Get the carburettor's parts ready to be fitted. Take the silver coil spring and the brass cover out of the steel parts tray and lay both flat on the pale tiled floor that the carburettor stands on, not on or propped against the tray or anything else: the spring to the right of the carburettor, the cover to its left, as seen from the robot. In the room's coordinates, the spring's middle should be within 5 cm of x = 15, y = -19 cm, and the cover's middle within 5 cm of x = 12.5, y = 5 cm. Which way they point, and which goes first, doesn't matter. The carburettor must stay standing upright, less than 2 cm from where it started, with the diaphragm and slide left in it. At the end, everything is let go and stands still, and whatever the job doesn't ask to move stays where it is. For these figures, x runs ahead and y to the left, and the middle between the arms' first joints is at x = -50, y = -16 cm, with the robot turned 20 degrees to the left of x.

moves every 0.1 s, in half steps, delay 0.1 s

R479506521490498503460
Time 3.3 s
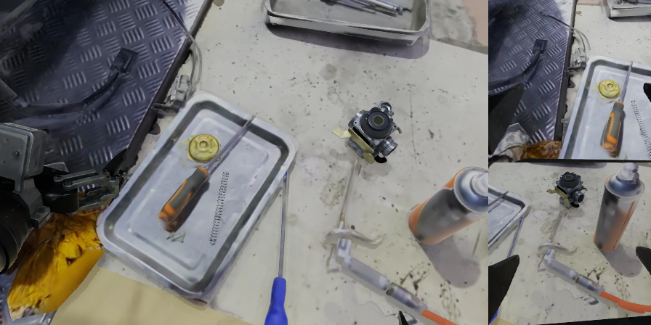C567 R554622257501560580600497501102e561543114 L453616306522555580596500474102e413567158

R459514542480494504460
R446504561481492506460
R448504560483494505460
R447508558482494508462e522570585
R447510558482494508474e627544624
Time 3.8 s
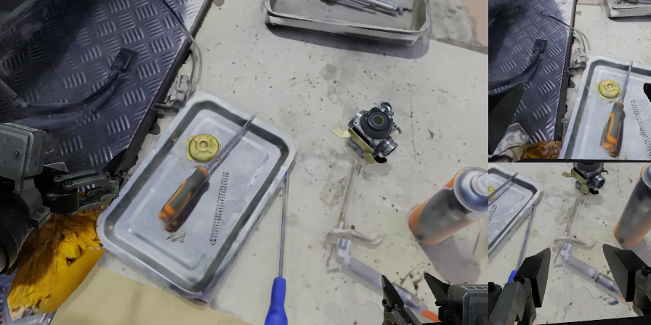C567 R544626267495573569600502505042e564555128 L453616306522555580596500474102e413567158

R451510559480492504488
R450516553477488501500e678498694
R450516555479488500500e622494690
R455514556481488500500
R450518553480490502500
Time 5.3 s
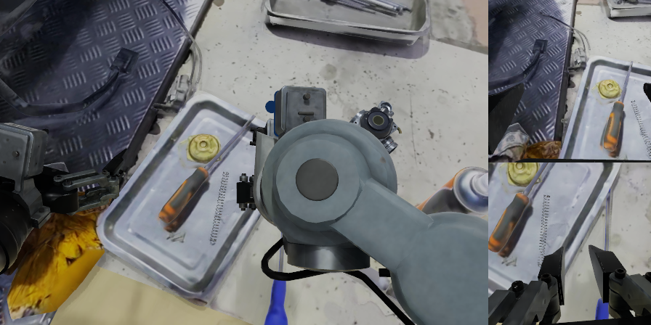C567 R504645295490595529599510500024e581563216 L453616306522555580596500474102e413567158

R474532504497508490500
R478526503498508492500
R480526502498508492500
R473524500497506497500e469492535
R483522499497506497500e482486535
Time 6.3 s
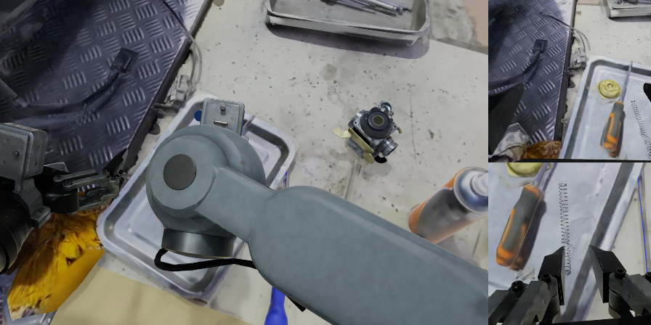C567 R492656296502597524599502486024e565564228 L453616306522555580596500474102e413567158

R490508503499502496500
R496506501
R497502499
hold
hold
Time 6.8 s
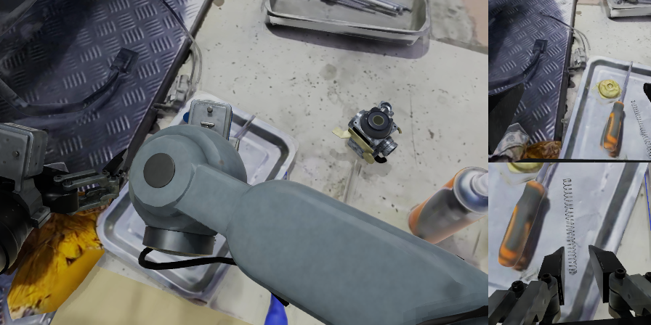C567 R490657296504597524599500485024e561563231 L453616306522555580596500474102e413567158

R499530509500498500500
R495558518
R499570517
R505568515499498498500
R507550510
R508532504
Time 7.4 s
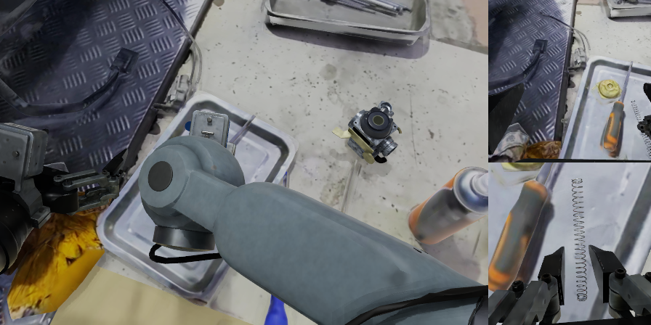C567 R489669300503597524599501486024e556563232 L453616306522555580596500474102e413567158

R503516501
R500510500
R498504501500500500492
R497502499500500500492
R497500499500498500486
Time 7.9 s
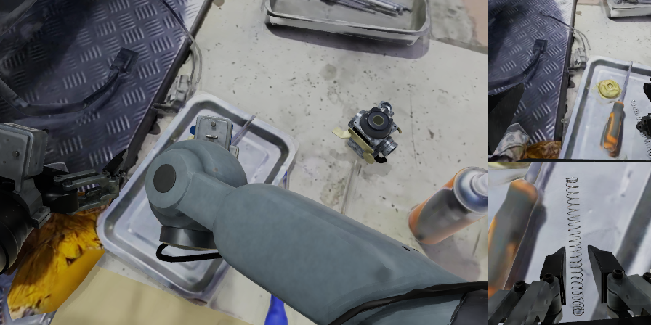C567 R490673301503597524599500486020e554563232 L453616306522555580596500474102e413567158

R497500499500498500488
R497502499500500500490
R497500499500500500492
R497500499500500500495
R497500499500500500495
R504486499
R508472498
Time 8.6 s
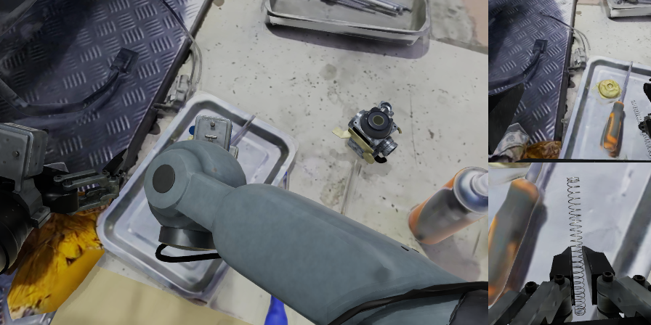C567 R490672301504597524599500486011e555563233 L453616306522555580596500474102e413567158

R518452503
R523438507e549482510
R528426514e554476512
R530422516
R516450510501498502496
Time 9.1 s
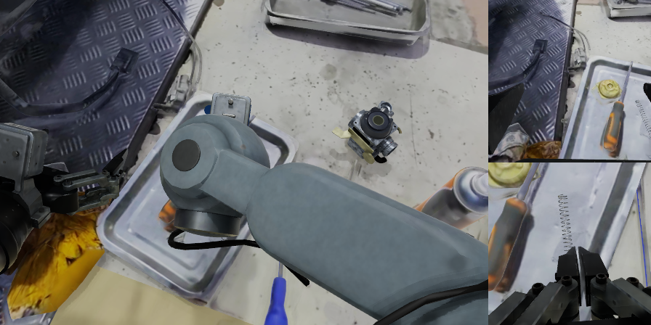C567 R497660301504597523599499486003e564560234 L453616306522555580596500474102e413567158

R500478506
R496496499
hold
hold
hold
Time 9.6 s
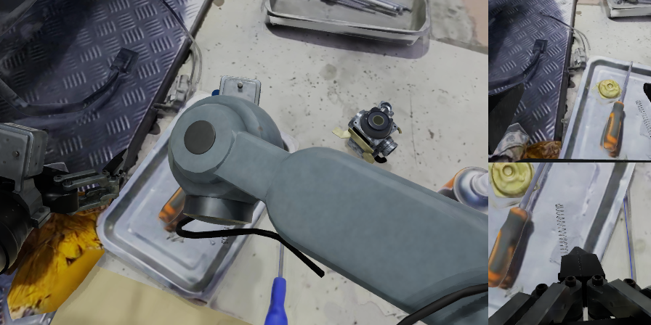C567 R498655302503597524599500486000e567559234 L453616306522555580596500474102e413567158

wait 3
R494510495500498500523
R489518493501496502523
R486522490501496502519
R490518488500498500506
R491516490
R489514493500498500500e497494509
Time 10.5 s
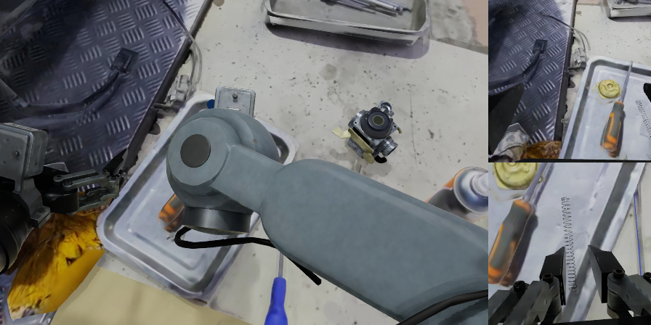C567 R496658301502597524599501488022e566560233 L453616306522555580596500474102e413567158

R491516492e499494509
R492512496500496500500
R495508497
R497504499
hold
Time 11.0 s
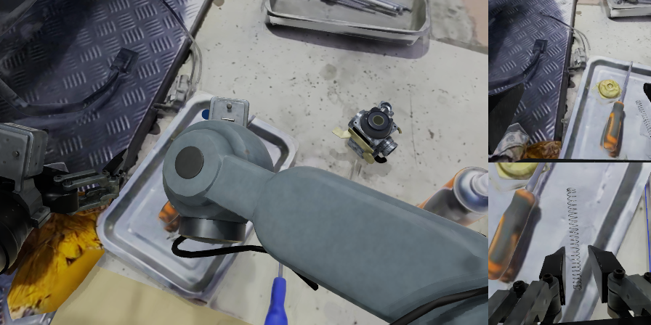C567 R494661300501597524599502490022e565559234 L453616306522555580596500474102e413567158

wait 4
R500518506
R501534510
R506534506
R508530504
R503526503
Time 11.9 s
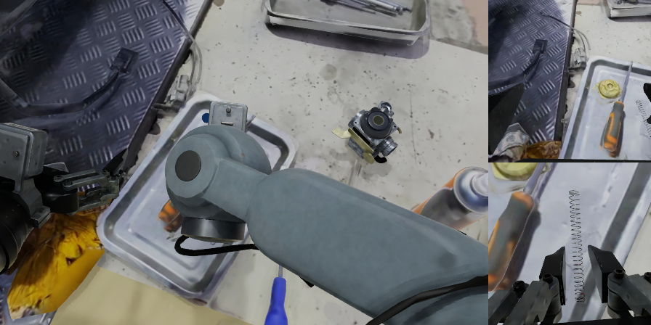C567 R494666302501597524600502490022e563560235 L453616306522555580596500474102e413567158

R503524501
R504520501
R502514499
R500514500
R500516500
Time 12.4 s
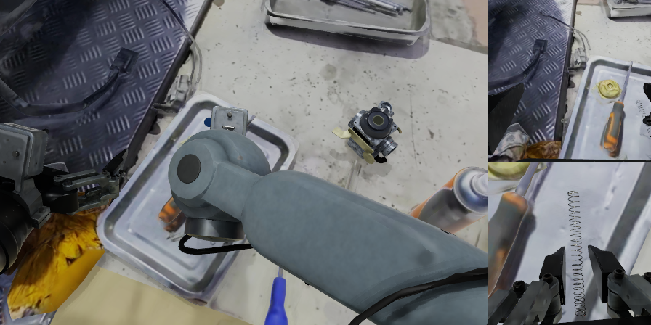C567 R494670303501597524599501490022e560560235 L453616306522555580596500474102e413567158

R502514499
R504512499
R502508499e500494508
R501506497500498500492e502494508
R501500502502498499492
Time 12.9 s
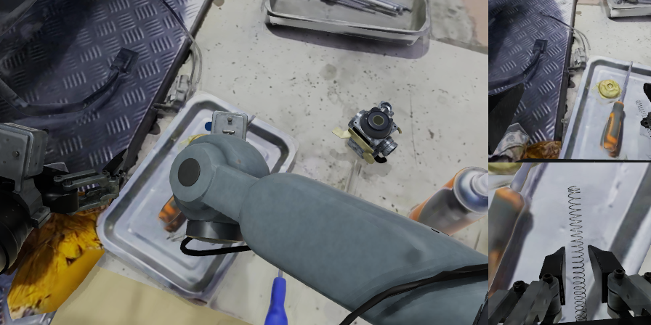C567 R494673303501597524600502490022e559560236 L453616306522555580596500474102e413567158

R502500499500500500487
R503500501500502500489
R503500501500502500491
R503500501500500500492
R503500501500500500495
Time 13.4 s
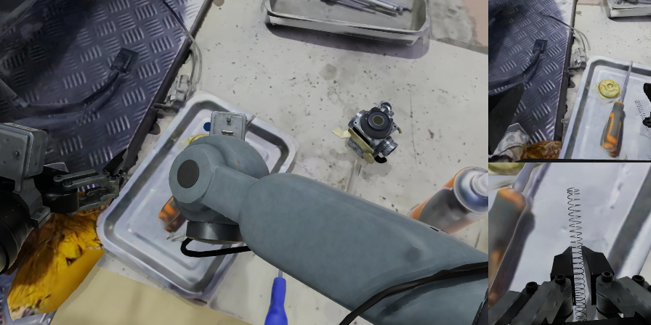C567 R494673303501597524600501491010e559560236 L453616306522555580596500474102e413567158

R503500501500502500495
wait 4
R503484501
R502468499
R510448505
R519436509
R533428513
